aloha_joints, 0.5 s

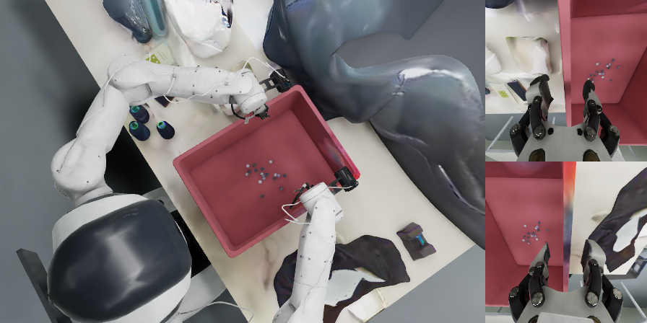R joints -4 -64 9 -77 -15 47 80, 524 -121 247, 21 2 -98, 6 -100 0, 62. L joints 16 -49 -23 -84 20 38 -81, 516 237 250, 22 0 -98, -1 -100 0, 61. Camera 289 -59 1477, 7 14 -99, 86 -51 -1
[0.277, -0.859, -0.403, -1.472, 0.342, 0.655, -1.420, 0.51, -0.069, -1.116, 0.153, -1.343, -0.255, 0.826, 1.404, 0.51]

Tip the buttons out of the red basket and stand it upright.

[0.292, -0.886, -0.309, -1.405, 0.259, 0.665, -1.291, 0.38, -0.110, -1.134, 0.085, -1.289, -0.161, 0.831, 1.263, 0.38]
